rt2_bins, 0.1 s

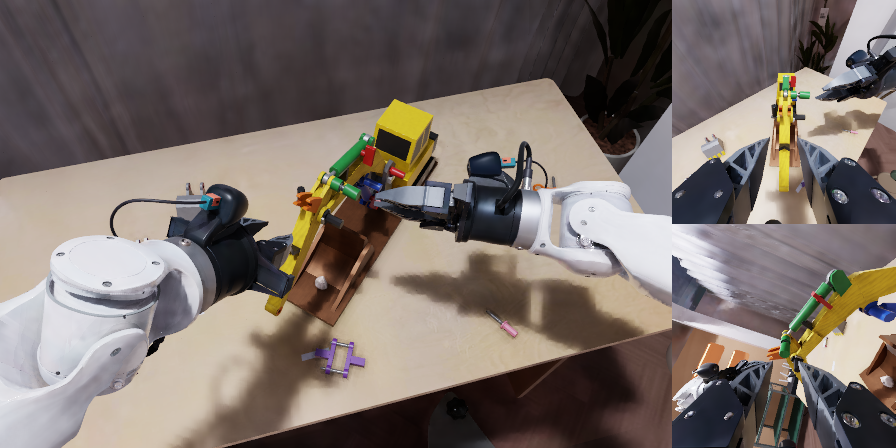R 436 -88 270, 42 91 -3, 28 -16 -95, 32. L 406 62 298, 55 -54 -63, -69 -72 2, 32. Camera 84 62 819, 52 -12 -84, -23 -97 0

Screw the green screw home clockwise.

0 126 128 128 122 118 123 158 129 128 135 131 126 127 156
